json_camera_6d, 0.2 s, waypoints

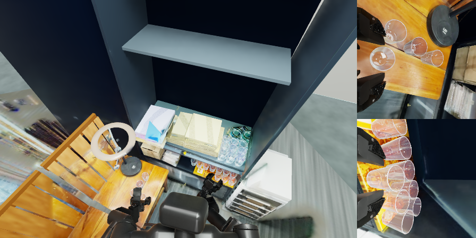R 299 450 1385, 62 -32 72, 75 53 -41, 53. L -255 553 1265, 0 5 100, 100 3 0, 61. Camera 1397, 2 -63 -78
{"right": {"position": [0.299, 0.450, 1.385], "rotation": [0.247, -0.788, -0.564, 0.748, 0.525, -0.406], "gripper": 0.053}, "left": {"position": [-0.255, 0.553, 1.265], "rotation": [0.034, -0.998, 0.055, 0.999, 0.034, 0.002], "gripper": 0.061}}

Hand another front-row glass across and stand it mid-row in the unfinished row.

{"right": {"position": [0.296, 0.450, 1.385], "rotation": [0.241, -0.793, -0.559, 0.758, 0.514, -0.402], "gripper": 0.031}, "left": {"position": [-0.255, 0.553, 1.264], "rotation": [0.033, -0.998, 0.056, 0.999, 0.033, 0.002], "gripper": 0.062}}
